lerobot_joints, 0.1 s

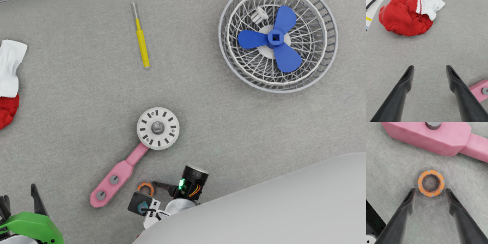R joints -17 8 53 29 -6 -9 32, 207 80 -1, 52 41 -75, 75 -64 17, 37. L joints 9 52 -10 -28 -48 30 26, 260 261 132, 82 5 -57, 7 -100 0, 41. Camera 159 37 797, 19 -6 -98, -32 -95 0
{"right_j1.pos": -17.3, "right_j2.pos": 7.9, "right_j3.pos": 53.3, "right_j4.pos": 29.4, "right_j5.pos": -6.0, "right_j6.pos": -8.8, "right_j7.pos": 31.5, "right_grip.pos": 90, "left_j1.pos": 9.1, "left_j2.pos": 51.7, "left_j3.pos": -10.1, "left_j4.pos": -27.6, "left_j5.pos": -47.7, "left_j6.pos": 29.6, "left_j7.pos": 26.1, "left_grip.pos": 99}

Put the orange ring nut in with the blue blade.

{"right_j1.pos": -22.6, "right_j2.pos": 9.7, "right_j3.pos": 57.7, "right_j4.pos": 38.5, "right_j5.pos": 0.7, "right_j6.pos": -12.6, "right_j7.pos": 26.4, "right_grip.pos": 91, "left_j1.pos": 9.1, "left_j2.pos": 51.7, "left_j3.pos": -10.1, "left_j4.pos": -27.6, "left_j5.pos": -47.7, "left_j6.pos": 29.6, "left_j7.pos": 26.1, "left_grip.pos": 100}
